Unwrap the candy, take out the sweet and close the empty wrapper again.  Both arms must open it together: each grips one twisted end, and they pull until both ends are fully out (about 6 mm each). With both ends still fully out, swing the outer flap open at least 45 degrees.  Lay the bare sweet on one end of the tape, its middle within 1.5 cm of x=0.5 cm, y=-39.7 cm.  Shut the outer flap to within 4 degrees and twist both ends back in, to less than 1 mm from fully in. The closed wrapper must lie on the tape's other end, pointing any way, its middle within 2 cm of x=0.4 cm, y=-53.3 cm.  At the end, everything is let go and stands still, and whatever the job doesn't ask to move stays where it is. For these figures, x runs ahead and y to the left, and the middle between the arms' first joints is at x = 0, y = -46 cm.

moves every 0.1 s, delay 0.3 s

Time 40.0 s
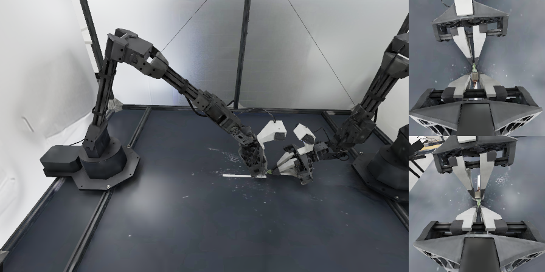C538 R557634371413549497503511599004 L549633372554584499496501400017

R506508499500500496496 L500492500
R506508499500500497496 L501492499
R506508499500500497496 L501491500
R507509500500500496496 L501492499
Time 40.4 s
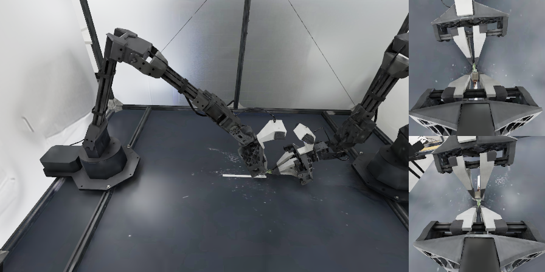C538 R557634371413548497503511599004 L549632372554584499496501400017

R507509499500500496496 L501492500
R507509499500500496496 L502494499
R503506499 L502497499
R500502501 L503497500
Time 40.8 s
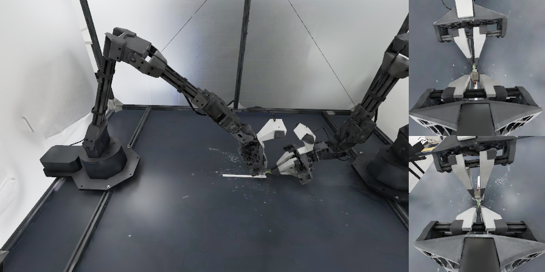C538 R557634371413549497504511599004 L549631372554584499496501400016

L503497499
L503497499
L502497500
L502498500
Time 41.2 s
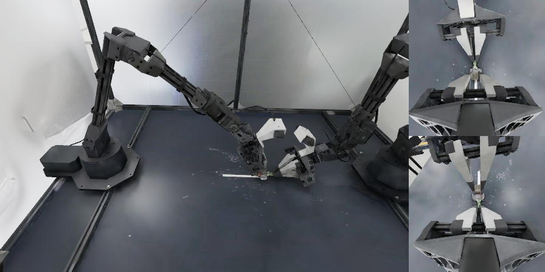C538 R559636370415552497504512599004 L549631372554584499496501400016

L502498500
hold
L502499500
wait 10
R501501500 L485500501500500501490
R501501500500500498496 L470500501
L461503501500500503490
R500500500500499498496 L457504500500500504490
R500500500500500497496 L453506500500500505490
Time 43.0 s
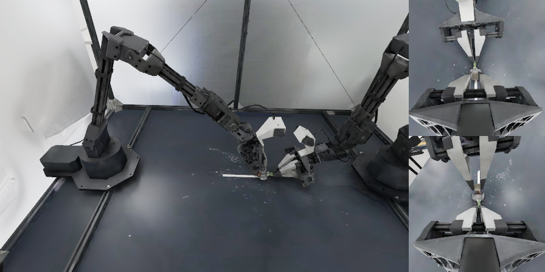C538 R559636371415552497504512599004 L547629372555583499496501400016

R500500500 L456506501500499504490
R501501500500500497496 L457509501500499504490
R500501501500501497496 L460510501500500504490
R501502500499500497496 L463511501500500504490
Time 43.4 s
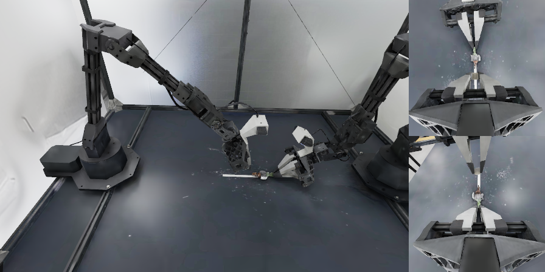C538 R559637371416554497503511599004 L535628373554584499496501400016

L471510501500500503490
L478515501501500503490
L483518500501501503490
L484521500501501504490
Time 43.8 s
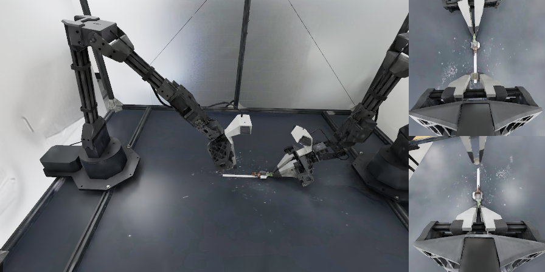C538 R559637371417556497504511599004 L524628373553585499497501400016

L485520499500500504490
L485522499500500505490
L486520499500501505490
L487521500500501505490
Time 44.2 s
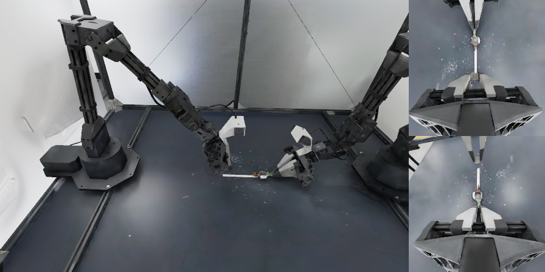C538 R559637371417556497504512599004 L521630374553585500497501400016

L488522500500500504490
L488524499500500505490
L488521500500500505490
L488518500501500505490
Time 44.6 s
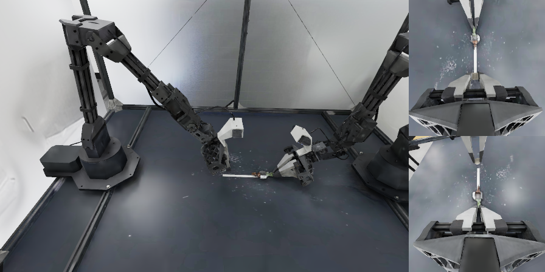C538 R559637371418556497504512599004 L520632374554584499497501400016

L488516500500500505490
L488515500501501505490
L488516500500501505490
L488516500500500505490
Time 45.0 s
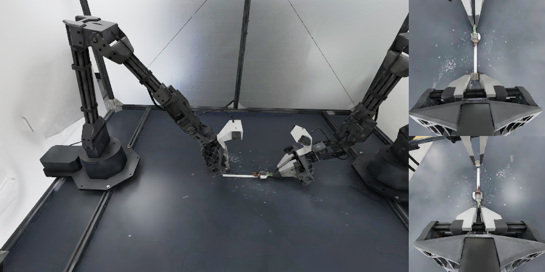C538 R559637371418556497504512599004 L520633374554584500498501400016

L492511500500500503490
L495506499
L497504500
L498502500
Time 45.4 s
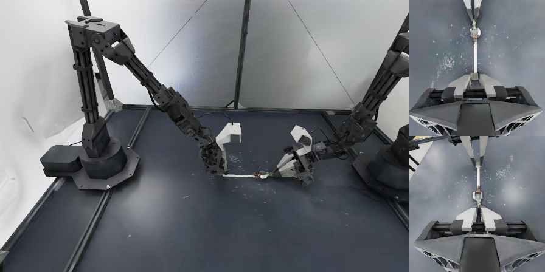C538 R559637371418556497504512599004 L518636374552586500497501400016

hold
hold
hold
hold
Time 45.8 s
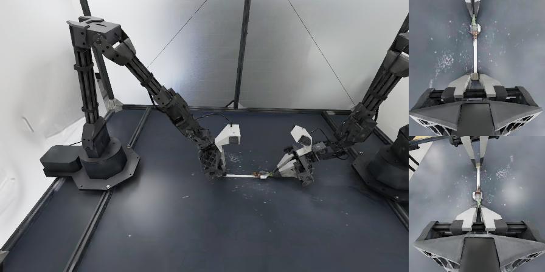C538 R559637371418556497504512599004 L517637374551586500497502400016

L500500500500500501514
L501499500500500500511
L501499500500500500508
L501499500
hold
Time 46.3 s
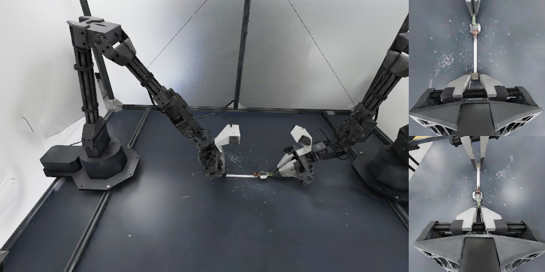C538 R559637371418556497504512599004 L517637374550586500497501400023

hold
L506489499500500498508
L511479499500500497508
L526478498499500490511
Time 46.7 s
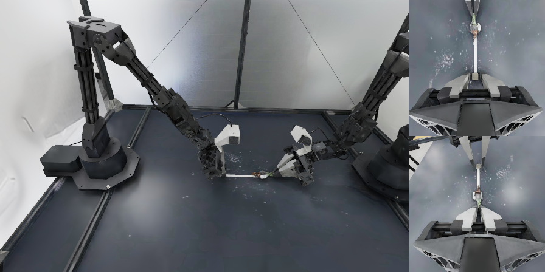C538 R559637371418556497504512599004 L517637374550587500497502400027

L541481497499500483507
L534487497500500486500
L534492498500500486507
L539494498500500483507
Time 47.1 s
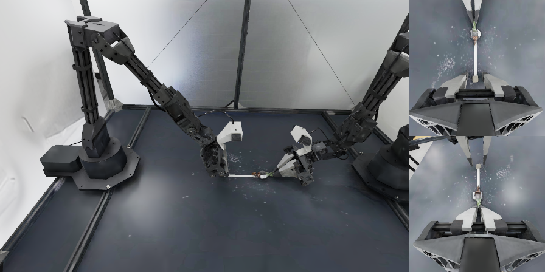C538 R559637371418556497504512599004 L521634374554584499497501400039

L533494498500499486500
L534494496499500485506
L535494496499501485506
L532494496500501486500
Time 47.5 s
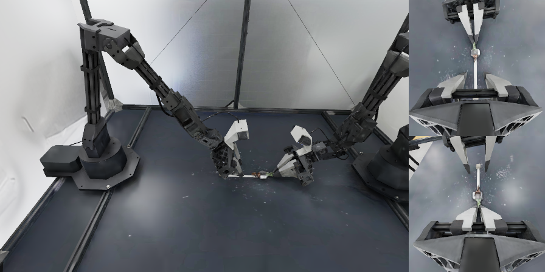C538 R559637371418556497504512599004 L532633373568574499497501400047

L528498497500501488500
L523502497500501491500
L520503496499501492500
L515500497499501494500
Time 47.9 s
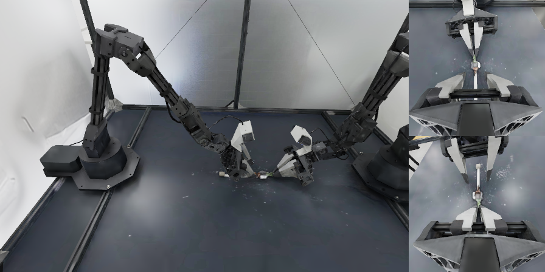C538 R559637371418556497504512599004 L542633373578563499497501400053

L513499498500500495500
L511499498500500496500
L511500498499500496500
L511500498500501496500
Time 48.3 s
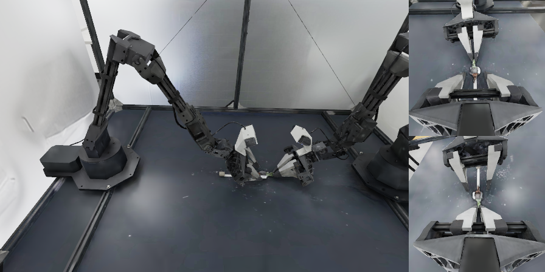C538 R559637371418556497504512599004 L547636372582558498497501400053

L511500498500501496500
L511499499499501496500
L508498499499500497500
L504499500
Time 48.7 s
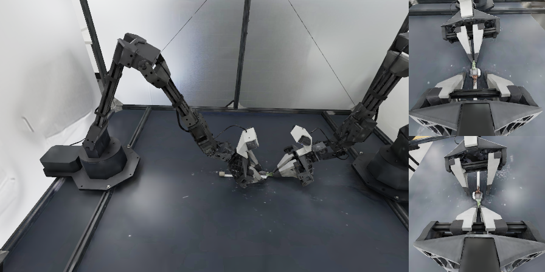C538 R559637371418556497504512599004 L549638372583556498496502400053

L503499500
L502499500
L503499501
hold
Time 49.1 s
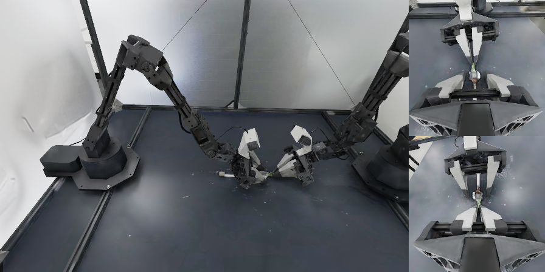C538 R559637371418556497504512599004 L551638372585553497496501400053

L501498500
hold
hold
hold
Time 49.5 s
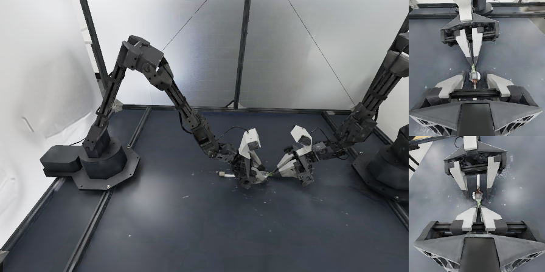C538 R559637371418556497504512599004 L552638371585553497496501400053

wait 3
L500500500500500500460
L500500500500500500460
L500500500501500500461
L500500500501501500477
L500501500501501500481
L500500500501501500481
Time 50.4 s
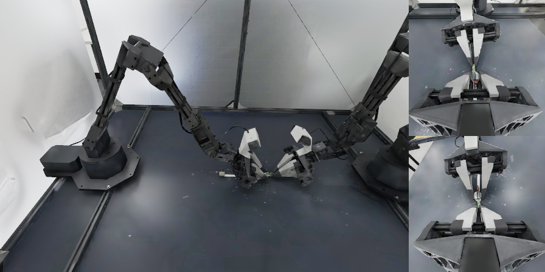C538 R559637371418557496504512599004 L552638372585553497496501400022

L500500500500500499481
hold
hold
hold
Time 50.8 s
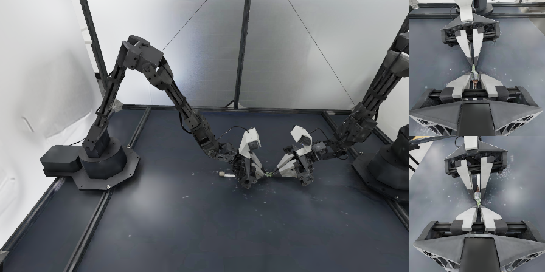C538 R559637371418557496504512599004 L552638372585553497496501400021

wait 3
R500493500503500499496 L500493500498500500490
R501485499506500499496 L500486501495500500490
R499477499513500500496 L500479499488500501490
R499475499518500501496 L500474500483500500490
R499475499520501501496 L499475500481501500490
R499476499520501501496 L499477500481502500490
R499478500519502501496 L499478501481502500490
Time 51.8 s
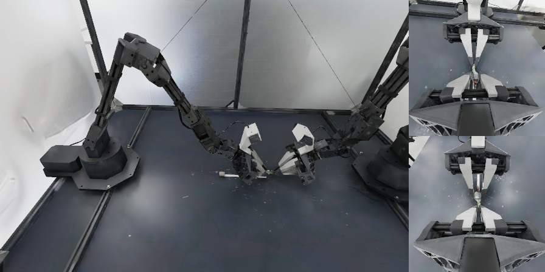C538 R559633371419559503504500600004 L552634371584553493498490401021

R499480499519501500496 L499479501481502500490
R499482500520502501496 L499481501481502500490
R499483500520502501496 L499483501481502500490
R499486499520502501496 L499484501481502500490
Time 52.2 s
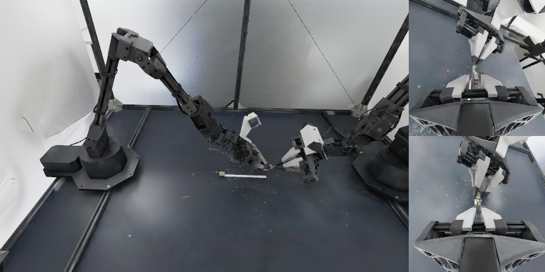C538 R559626370420557518502474596004 L552628371584550479499463407021

R498487499520501501496 L499486502481501499490
R498488499520501501496 L499488502481501499490
R498491499521501500496 L500490502480501500490
R499494499521501500496 L500493502479501500490
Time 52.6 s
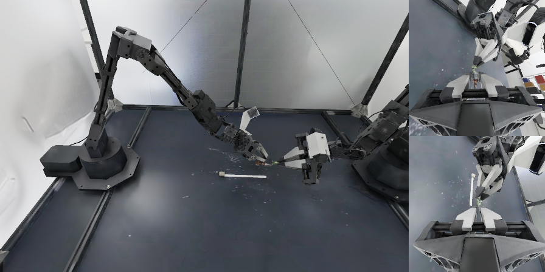C538 R559621370420551532502449586004 L552623371584544467500440420021

R499495499521501500496 L501493502479501500490
R498496498522501500496 L501495502479501500490
R498497499522501500496 L500496501479501500490
R498497498514500501496 L500497502487500499514
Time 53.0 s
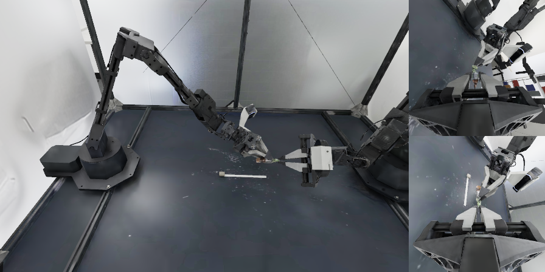C538 R559619370421542544502429570004 L552620370583535457501421439021

R499498498506500501496 L500498501494500499508
R499498498 L501497502498500499505
R497496498 L501497502
R497497498 L501497503
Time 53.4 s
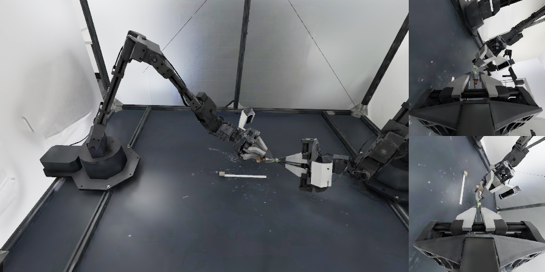C538 R559619370422533553501416554004 L552620370583526451502410456026

R497496498 L502497502
R497497497 L502497502
R497497497 L493498502
R498498499 L487498502
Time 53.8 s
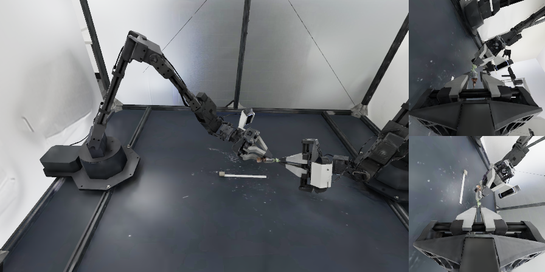C538 R560619370422533554501415553004 L552620370583526450502410457028

L483500502
L488497501
L489497500
L489496501
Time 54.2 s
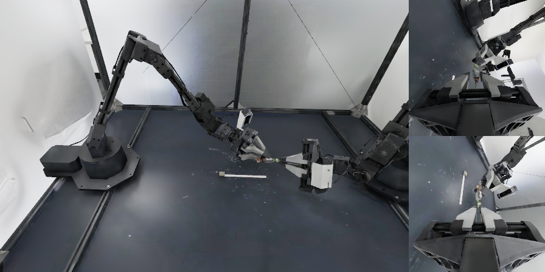C538 R559618369422532553501415553004 L550621371583525450502409458028

L488497501
L489496501
L489495501
L488496500
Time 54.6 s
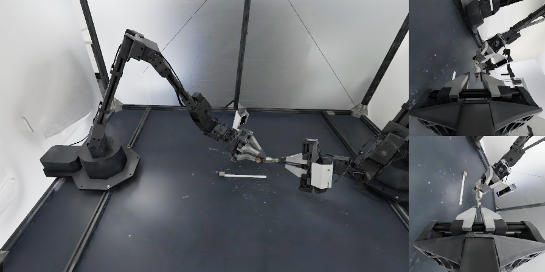C538 R559618369422532553502415553004 L547621371583525450502409458028

L491496500
L494496500
L496496499
L497496499
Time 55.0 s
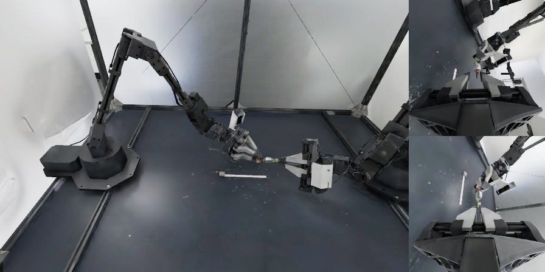C538 R559618369421532553502415553004 L544621371583525450502409458028

L498497499
L498499499
hold
hold
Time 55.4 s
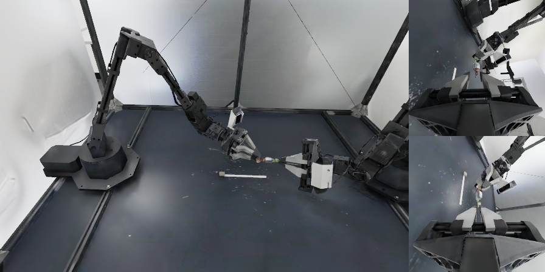C538 R559618369421532553502415553004 L543620371583525450502409458028

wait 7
L499499500
L499499500500500499473
L499499501500500499473
L499501500500500500487
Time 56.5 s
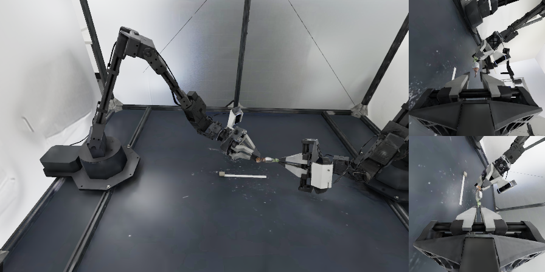C538 R559618369421532553502415553004 L543620371583525450502410457028

hold
hold
hold
hold
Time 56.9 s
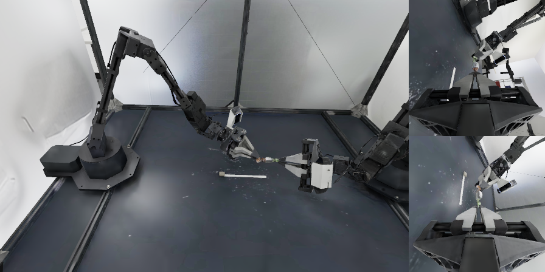C538 R559618369421532553502415553004 L543619371583524450501410457003

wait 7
R500500499500500500514
R500500500500500500511
R500500500500500500508
hold
hold
L501499499
R497500499
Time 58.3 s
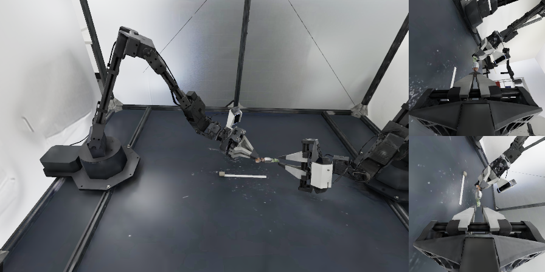C538 R559618369422532553502415553014 L542620371583525450501410457002

R494500500
R493500501
R495501500
R498501501
R498502500
R499502501
R499502501
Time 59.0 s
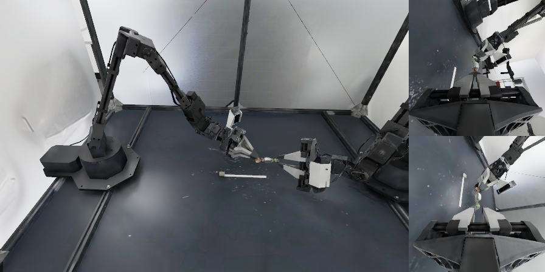C538 R557618369421531553502415553014 L542620371583525450501410457002

R500502500
R500502499
R499502499
hold
hold
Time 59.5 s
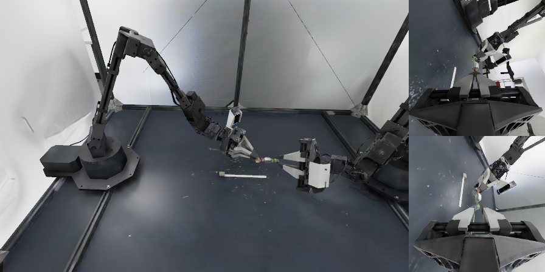C538 R557618369421531553502415553014 L542620371583525450501410457002

hold
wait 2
R500500500500500500485
R500500500500500500485
R500499500500500500495
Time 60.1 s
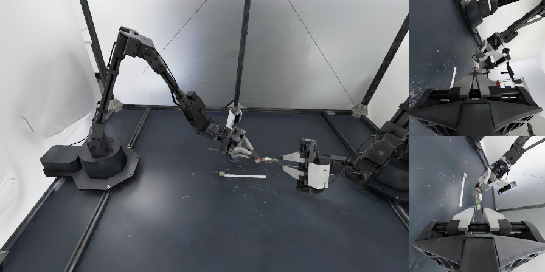C538 R557618369421532553502415553014 L542620371583525450501410457002

R500499500500500500495
R500500500500500500495
R500500500493500501495 L502499500508500499499
R500500500485500501495 L501500499516500499499
R500500500479500501495 L502500500521499499499
R500499500477500502495 L502499500522499498499
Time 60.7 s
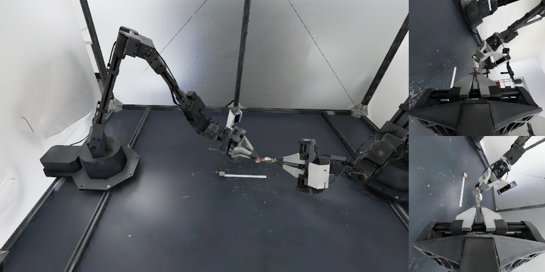C538 R557619369422532553502416554005 L542620371583525451501410456002

R500502499478499502495 L500503499521499499499
R500503499478499502495 L499504499521500499499
R500505499478499501495 L500506499521500499499
R500505499478499501495 L500507499521499500499
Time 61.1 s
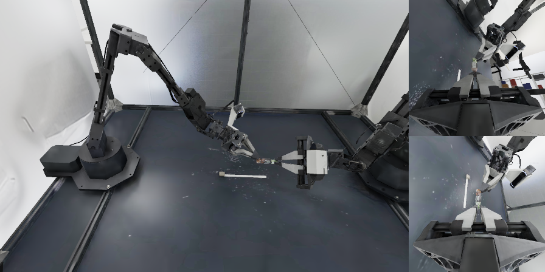C538 R557619370422543545503431572005 L543621372583535458499424435002

R501507499479499501495 L499509498521499500499
R501508499479499502495 L499511499521499500499
R500510499479499502495 L500512500520498499499
R500512499479498502495 L500515500520498499499
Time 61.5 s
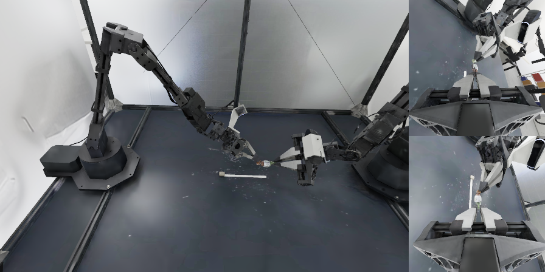C538 R556622370421552532504453588005 L544623372584544468497445417002

R499513499480498502495 L500517500519498500499
R499514499483497501495 L500518499516498501499
R500511498488497500495 L500515499511498501499
R499509498491498501495 L500514499509499500499
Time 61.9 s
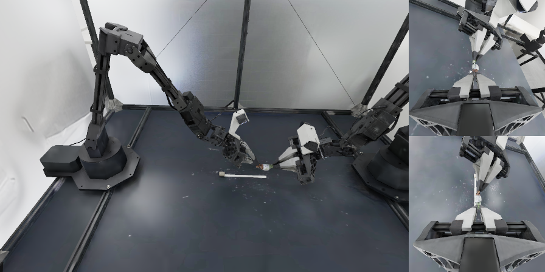C538 R556626370420557517506480598005 L544626372584550480495470405002

R499508498491499501495 L500513499509499500499
R499508498490499502495 L500513500509499500499
R499506499491499502495 L500512499508499500499
R499505499492499502495 L500511499507499500499
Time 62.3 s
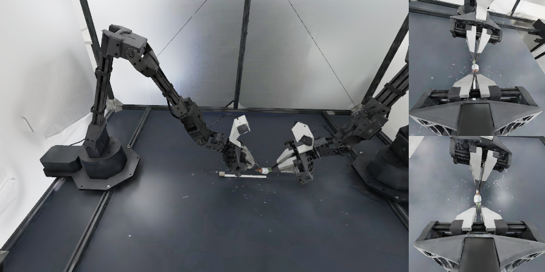C538 R557631371419559506505496600005 L544630372584552489495487401002

R499505499491499502495 L501511500507499500499
R499504499494499501495 L501509500504499500499
L501506501
L500505500
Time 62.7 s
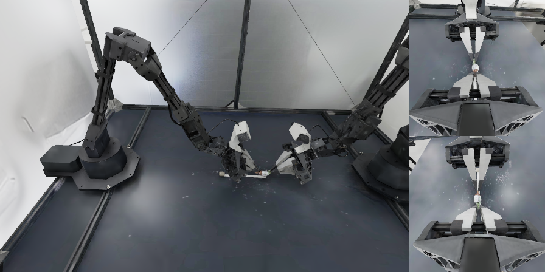C538 R557634371419558499505508600005 L544633372585553495495499400002

R498499499 L500505500
R498499500 L500505500
R498498499 L500505500
R498499499 L500504500
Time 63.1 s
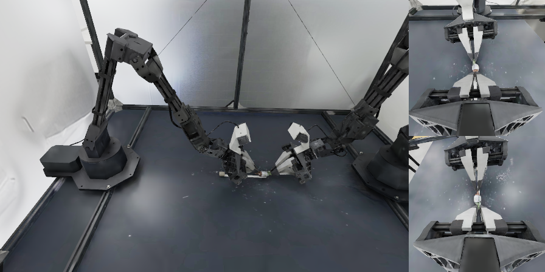C538 R557634371419558497504511599005 L544634372585553497496501400002

R498498499 L500503500
R498498499 L499503500
R498498499 L499502499
R498497499
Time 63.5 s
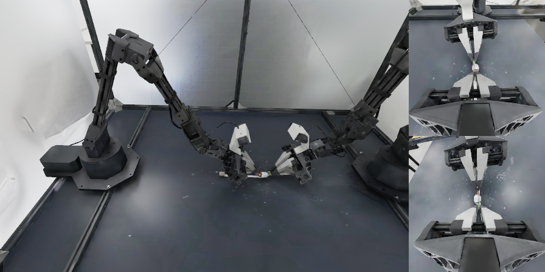C538 R557635371419558497504512599005 L544634372585553497496501400002

R498497500 L499502500
R498497500
R498498499
R498498500
R499498499
R499498500
R498498500
R499501499 L500503500
R500504500 L500505500
R501507501 L500505500
R502508501 L501503500
R501508501 L501503500
R502506501501500499515 L502500500501500499520
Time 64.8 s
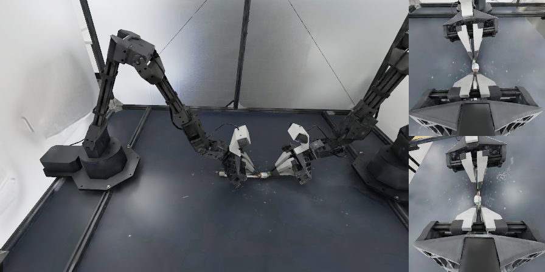C538 R557635371418558496504512599005 L544636372584554497496501400002

R502506501501500499515 L502500500500500499520
R504507501501500498512 L501499500500500499513
R509511501501500496500 L501497500
R510512502501501495500 L501497500
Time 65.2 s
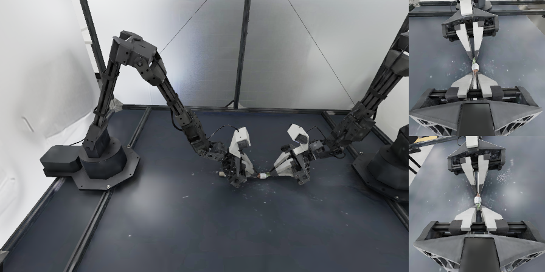C538 R555635371417555496504512599012 L544637372584554497496501400013

R510512501500501495500 L501497500
R510510500500500495500 L501496500
R508508500500500496500 L500497500
R507506501 L500498499
